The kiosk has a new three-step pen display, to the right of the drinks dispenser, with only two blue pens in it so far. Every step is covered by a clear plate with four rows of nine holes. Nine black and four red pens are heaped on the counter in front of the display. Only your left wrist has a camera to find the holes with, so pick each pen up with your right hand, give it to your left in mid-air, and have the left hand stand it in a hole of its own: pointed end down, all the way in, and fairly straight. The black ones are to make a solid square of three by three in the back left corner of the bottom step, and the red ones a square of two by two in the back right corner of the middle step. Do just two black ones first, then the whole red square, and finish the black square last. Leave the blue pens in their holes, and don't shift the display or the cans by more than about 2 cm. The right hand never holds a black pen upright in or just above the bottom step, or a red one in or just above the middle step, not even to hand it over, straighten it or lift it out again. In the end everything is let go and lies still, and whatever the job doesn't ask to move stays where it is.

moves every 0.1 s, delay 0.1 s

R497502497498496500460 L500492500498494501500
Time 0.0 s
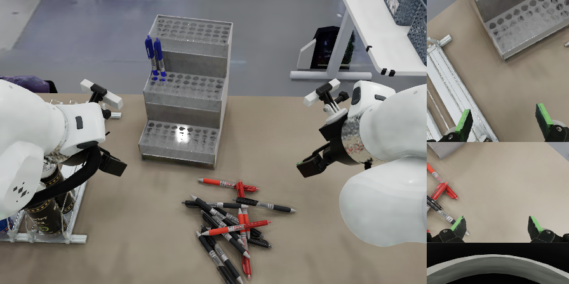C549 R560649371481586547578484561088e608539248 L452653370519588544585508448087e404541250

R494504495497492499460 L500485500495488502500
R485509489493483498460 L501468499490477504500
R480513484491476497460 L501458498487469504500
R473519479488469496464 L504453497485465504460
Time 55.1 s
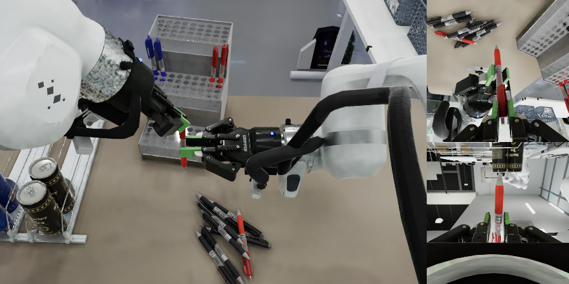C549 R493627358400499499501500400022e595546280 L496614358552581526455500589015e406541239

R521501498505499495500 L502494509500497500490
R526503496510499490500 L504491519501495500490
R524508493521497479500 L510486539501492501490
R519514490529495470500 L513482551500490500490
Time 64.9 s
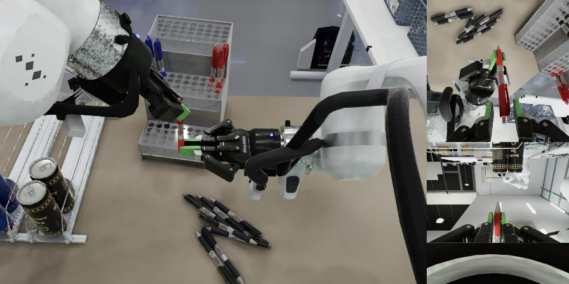C549 R492628358400499500500500400010e594546280 L495604357550582527455499589026e403542238

R500499501 L500499501500500500479
R500498501500500499519 L501498500500500500484
R500498501500500499519 L501498500500500500484
R506498501500499500518 L501498500499500500484
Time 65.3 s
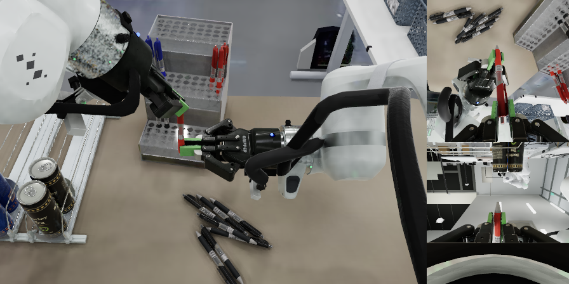C549 R492627358400499500500500400015e595546279 L495604358550582527455498589016e403542238

R512500500500499500508 L500497500
R521502498507499496500 L502497511500499500490
R525503495513498493500 L503499522500498500490
R522506490525495485500 L507501543500496500490
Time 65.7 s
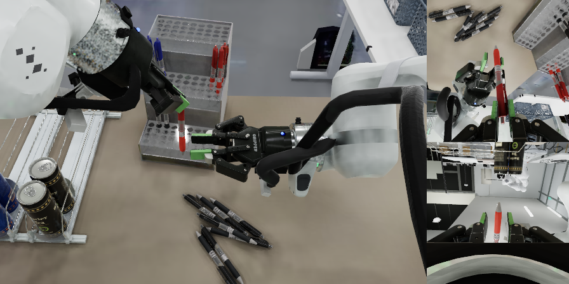C549 R498628358400503499501508400029e597545277 L496603360550582528454499589015e404542241

R519513488536493479500 L509501557500494499490
R514515486541488476500 L511500565500494499490
R513517484541484475500 L512501563500494499490
R514522487539479475500 L511500560500494499490
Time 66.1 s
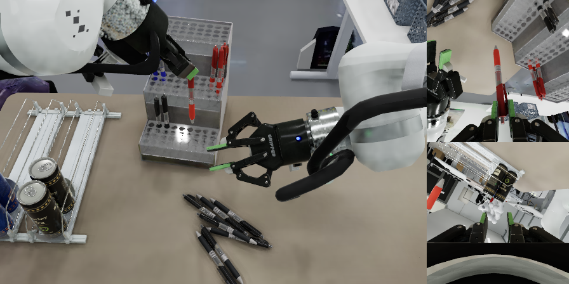C549 R506633353406534495524556421029e602541266 L499604383549581532447499584015e411542259

R514522487536475475500 L511502558500494500490
R515523488532471474500 L511504550500496500490
R515524489530469474500 L512506543
R514525488525467475500 L509508532
